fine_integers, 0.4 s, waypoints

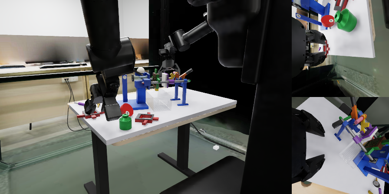R 474 -103 67, -34 29 -90, 86 49 -16, 76. L 313 431 52, 70 -7 -71, 10 99 0, 33. Camera -407 690 313, 79 -55 -26, -57 -82 0
47408,-10347,6668,-13851,-23015,-1063,7578,31317,43092,5194,1242,23576,-467,3298

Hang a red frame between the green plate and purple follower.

47426,-10335,6688,-13841,-23034,-1085,7597,31937,43580,4846,1228,23499,-526,3376
